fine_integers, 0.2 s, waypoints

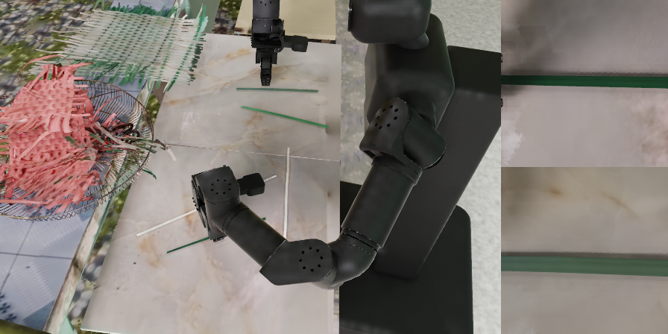R 342 -369 45, 0 0 -100, -9 100 0, 37. L 405 240 21, 0 0 -100, -49 87 0, 27. Camera 225 899 1110, 9 -63 -77, -99 -13 0
34193,-36931,4483,-1404,31362,5,3703,40536,24023,2070,7989,-30343,-7,2663

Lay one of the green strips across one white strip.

34216,-36904,4508,-1384,31344,-4,3628,40430,23958,1440,7980,-30338,-14,2530
